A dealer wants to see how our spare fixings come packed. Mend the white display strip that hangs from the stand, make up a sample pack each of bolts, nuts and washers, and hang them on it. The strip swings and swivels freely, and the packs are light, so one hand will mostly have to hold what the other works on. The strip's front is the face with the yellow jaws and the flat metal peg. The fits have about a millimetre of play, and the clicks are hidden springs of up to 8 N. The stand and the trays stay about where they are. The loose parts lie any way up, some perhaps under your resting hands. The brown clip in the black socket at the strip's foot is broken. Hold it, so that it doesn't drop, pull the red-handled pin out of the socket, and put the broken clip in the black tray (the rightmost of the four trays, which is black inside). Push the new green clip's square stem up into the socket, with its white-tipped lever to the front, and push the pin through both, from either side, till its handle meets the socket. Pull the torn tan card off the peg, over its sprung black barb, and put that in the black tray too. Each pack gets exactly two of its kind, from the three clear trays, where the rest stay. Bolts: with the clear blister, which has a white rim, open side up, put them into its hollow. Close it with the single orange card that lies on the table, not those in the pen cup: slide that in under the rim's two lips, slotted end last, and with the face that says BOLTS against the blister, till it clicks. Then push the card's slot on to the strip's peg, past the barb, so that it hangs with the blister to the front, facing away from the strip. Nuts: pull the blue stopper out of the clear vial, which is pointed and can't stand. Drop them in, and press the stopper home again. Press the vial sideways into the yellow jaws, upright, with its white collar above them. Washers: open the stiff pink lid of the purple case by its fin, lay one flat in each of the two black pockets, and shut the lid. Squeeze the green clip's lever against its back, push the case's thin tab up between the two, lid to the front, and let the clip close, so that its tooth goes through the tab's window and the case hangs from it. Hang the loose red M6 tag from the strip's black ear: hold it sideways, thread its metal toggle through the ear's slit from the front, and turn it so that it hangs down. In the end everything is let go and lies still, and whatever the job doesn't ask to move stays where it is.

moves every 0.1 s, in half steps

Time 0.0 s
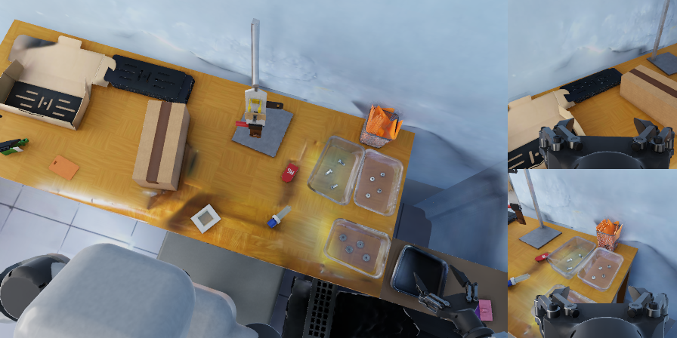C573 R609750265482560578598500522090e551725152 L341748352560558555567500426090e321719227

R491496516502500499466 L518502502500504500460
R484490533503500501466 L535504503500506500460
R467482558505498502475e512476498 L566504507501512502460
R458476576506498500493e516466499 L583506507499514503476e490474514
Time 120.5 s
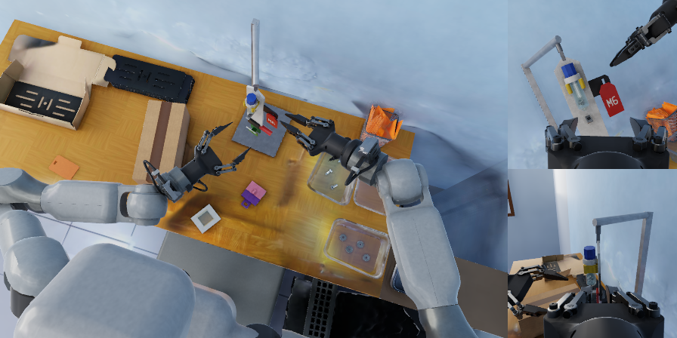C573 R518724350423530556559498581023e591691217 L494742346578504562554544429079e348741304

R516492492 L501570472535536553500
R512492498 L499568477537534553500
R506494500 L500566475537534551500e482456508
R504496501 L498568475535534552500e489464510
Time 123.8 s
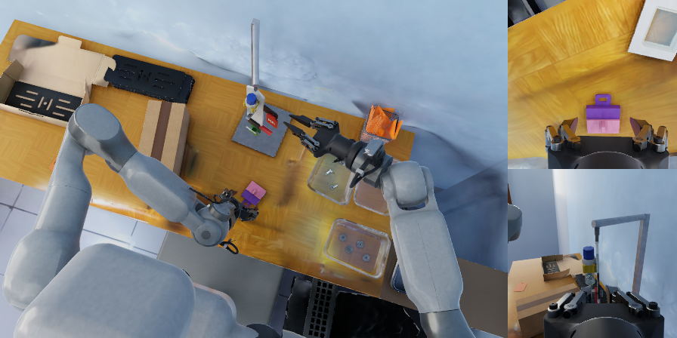C573 R520723350423530557559497581023e591691215 L497811318528588538420500560079e406716337

L512546517
L509538514
L506528511
L504518507
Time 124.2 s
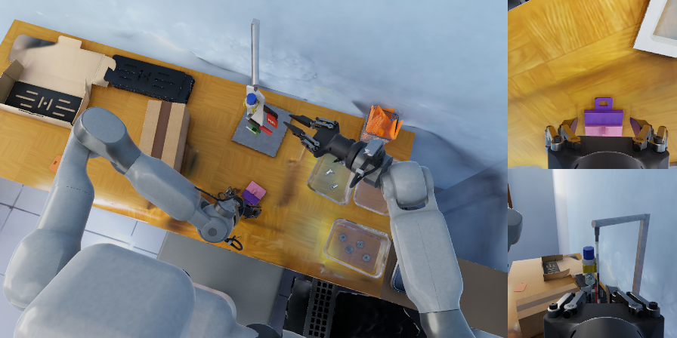C573 R520723350423530557559497581023e591691215 L499817321528588538420500559079e407719336

L501512504e492520494
L500506500e490518495
L497504499
hold
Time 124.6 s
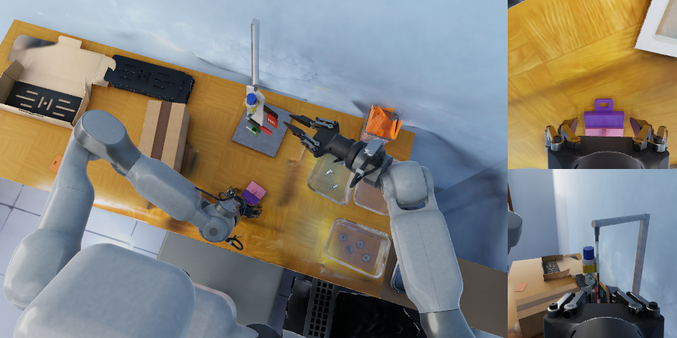C573 R520723350423530557559497581023e591691215 L499818321528588538420500560079e407721336

hold
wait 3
L500500500500500500460
L500500500500500500460
L500500500500500500460
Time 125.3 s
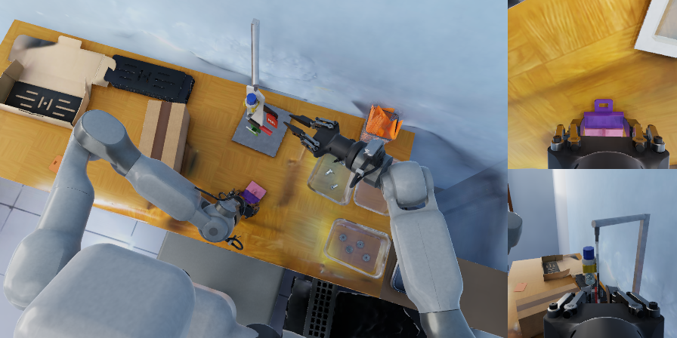C573 R520723350423530557559497581023e591691215 L499818321528588538420500560058e407721336

L500500500500500500460
L500500500500500500460
L500500500500500500460
R499516492497496492500 L501482497500504500490
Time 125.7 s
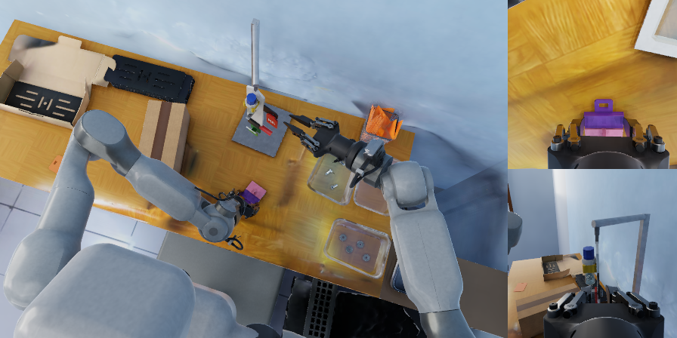C573 R520723349423531556558497581023e591691215 L499818321528588538420500560058e406721336

R500532481495492487500 L502466495
R500554468495486479500 L520468478498526501490
R499572460492482471500 L535482460497546503490
R499592448490478463500 L541492452499560503490e495484504
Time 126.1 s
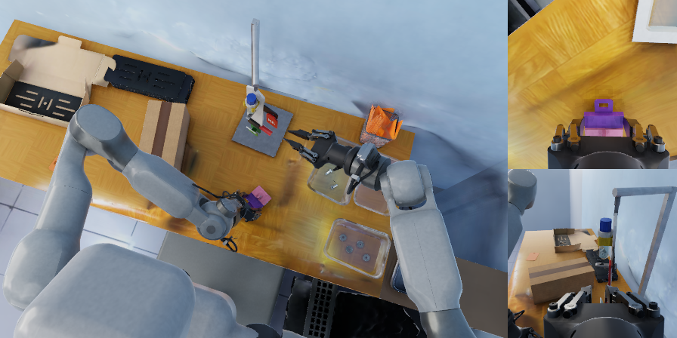C573 R521736342425547546548491587023e591691216 L504813315534589529436499577058e406716337

R498602439489472457500 L550496443498570501490e494490502
R494608434487470456500 L542500445497562499490
R494608434487472456500 L536498458501554497490
R492610433487472456500 L528506469503542497490
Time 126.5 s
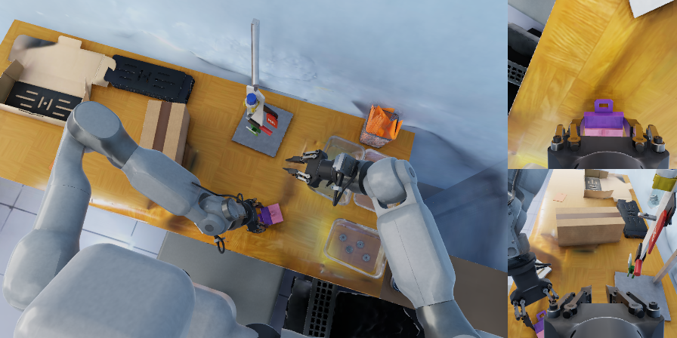C573 R521758329437573528527487595023e591688220 L513813304545589511475501597058e406713337

R491610431488470458500 L521512476503532497490e503510497
R491610431488470458500 L511522488502516499490e496526495
R492612429487470456500 L504526492
R491612425485470457500 L499520498
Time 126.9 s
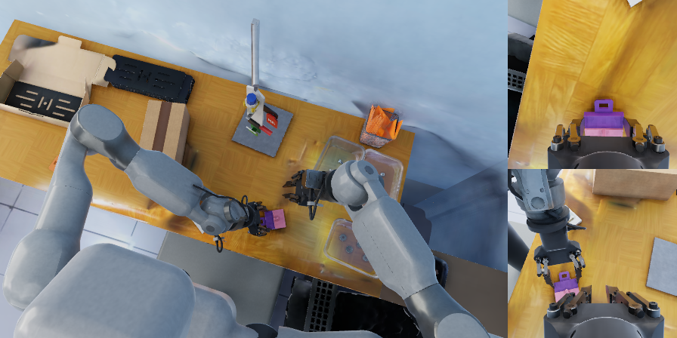C573 R522780316460591511504490599023e590685228 L514817302546588508485499599058e407716337

R489612425485470457500 L501512497
R489602436487474462500 L501504497
R487590445488476470500 L503502497
R490574463492484482500 L501502496
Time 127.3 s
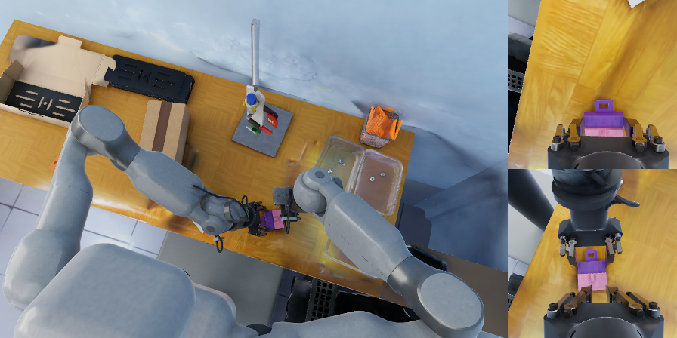C573 R521799305483599499486498599023e587683242 L515818302546588508485499599058e407717337

R488562477495492491500 L501500496e493510498
R492546488 L501500496e493512498
R495536491
R499524496
